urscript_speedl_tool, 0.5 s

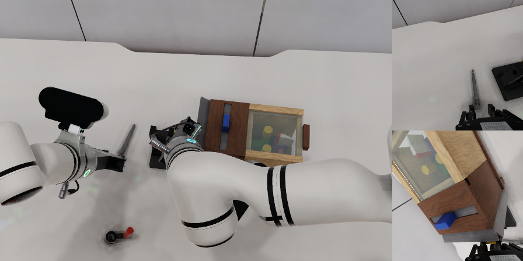R -37 661 329, -16 77 62, -55 45 -70, 19. L -161 728 316, 15 89 43, 95 -1 -32, 29. Camera 776, 0 89 46, 100 0 0

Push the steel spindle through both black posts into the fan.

speedl(in_tool([0.001, -0.001, 0.001, 0.00, 0.00, 0.00]), a=5) # right
rq_move(226) # right
speedl(in_tool([-0.001, 0.002, 0.035, 0.00, 0.00, 0.00]), a=5) # left
rq_move(136) # left
